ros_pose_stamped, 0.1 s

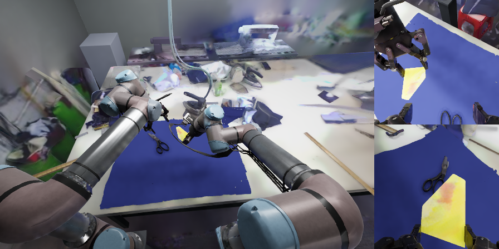R 470 -17 224, 28 38 -88, 81 -58 0, 64. L 478 116 325, -9 -35 -93, -61 76 -23, 87. Camera -103 14 969, 67 -4 -74, -8 -100 -2
right_pose: {position: {x: 0.4700, y: -0.0168, z: 0.2241}, orientation: {x: -0.862, y: -0.444, z: -0.216, w: 0.110}}
right_gripper: {position: 0.0640}
left_pose: {position: {x: 0.4785, y: 0.1157, z: 0.3255}, orientation: {x: 0.310, y: -0.933, z: 0.154, w: 0.100}}
left_gripper: {position: 0.0873}

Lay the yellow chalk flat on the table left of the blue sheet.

right_pose: {position: {x: 0.4700, y: -0.0167, z: 0.2243}, orientation: {x: -0.862, y: -0.445, z: -0.216, w: 0.111}}
right_gripper: {position: 0.0537}
left_pose: {position: {x: 0.4970, y: 0.0395, z: 0.2800}, orientation: {x: 0.417, y: -0.871, z: 0.133, w: 0.222}}
